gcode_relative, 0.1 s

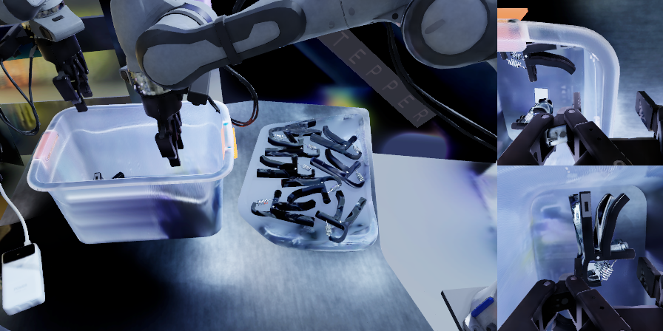R 360 143 162, -5 -11 -99, -100 8 4, 56. L 485 346 230, 0 -12 -99, 100 0 0, 57. Camera -319 49 725, 74 -7 -67, -9 -100 0

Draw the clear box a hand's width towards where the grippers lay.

T1 G91 G1 X-6.7 Y-1.5 Z23.1 A0.2 B-0.1 C0.0 S56.4
T2 G91 G1 X0.0 Y0.0 Z0.0 A0.0 B0.0 C0.0 S56.3
